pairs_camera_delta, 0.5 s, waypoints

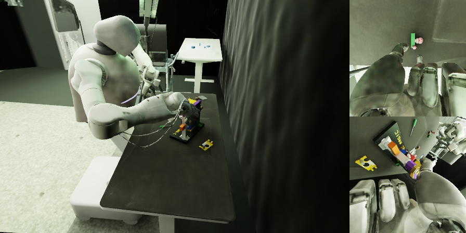R 65 1 1152, -17 40 90, -95 -32 -4, 94, tips -67 -41 197, -70 -153 196, -28 -79 96, -7 -84 89, 10 -90 78. L -162 -106 1573, 52 80 28, -68 59 -43, 41, tips -46 69 196, -45 119 196, -25 77 97, -6 79 93, 13 85 83. Camera 816, 0 -85 -53

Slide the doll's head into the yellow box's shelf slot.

R: position x=+0 y=+0 z=+0 grip=+1 thumb thumb_x=+0 thumb_y=+0 thumb_z=+0 index index_x=+0 index_y=+0 index_z=+0 ring ring_x=+0 ring_y=+0 ring_z=+0 | L: position x=+10 y=+26 z=+11 rotation rx=-0.5 ry=+0.3 rz=+0.4 grip=-13 thumb thumb_x=+3 thumb_y=+7 thumb_z=-2 index index_x=+2 index_y=-6 index_z=-2 middle middle_x=+0 middle_y=+0 middle_z=+0 ring ring_x=+0 ring_y=+0 ring_z=+0 little little_x=+0 little_y=+0 little_z=+0
